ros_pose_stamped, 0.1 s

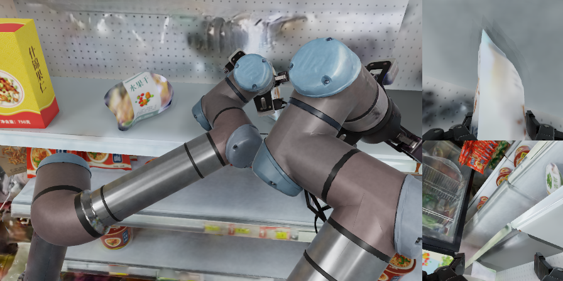R 343 -408 492, 56 -53 -64, 69 73 0, 88. L 673 -104 391, 85 5 -53, -24 92 -30, 67. Camera -250 -248 877, 76 25 -59, 31 -95 0
right_pose: {position: {x: 0.3426, y: -0.4080, z: 0.4924}, orientation: {x: 0.334, y: 0.843, z: -0.156, w: 0.392}}
right_gripper: {position: 0.0876}
left_pose: {position: {x: 0.6729, y: -0.1045, z: 0.3913}, orientation: {x: -0.182, y: 0.855, z: -0.072, w: 0.480}}
left_gripper: {position: 0.0670}

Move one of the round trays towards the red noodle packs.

right_pose: {position: {x: 0.3428, y: -0.4080, z: 0.4924}, orientation: {x: 0.334, y: 0.843, z: -0.156, w: 0.392}}
left_pose: {position: {x: 0.6728, y: -0.1041, z: 0.3930}, orientation: {x: -0.182, y: 0.855, z: -0.074, w: 0.480}}
left_gripper: {position: 0.0331}
